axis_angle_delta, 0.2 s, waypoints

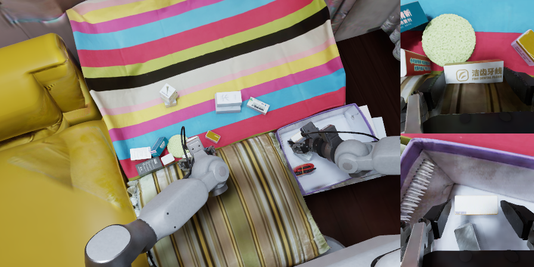R 437 -178 -42, 48 14 -87, 28 -96 0, 72. L 480 191 15, 37 4 -93, 11 -99 0, 79. Camera 196 259 1363, 25 -8 -97, -32 -95 0

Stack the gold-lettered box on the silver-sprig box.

right position: 0.0 -0.1 1.7; rotation: 0.02 -0.41 -0.91 0.2; gripper: 7.2
left position: 0.6 -0.2 1.8; rotation: -0.46 -0.38 0.80 0.3; gripper: 6.5
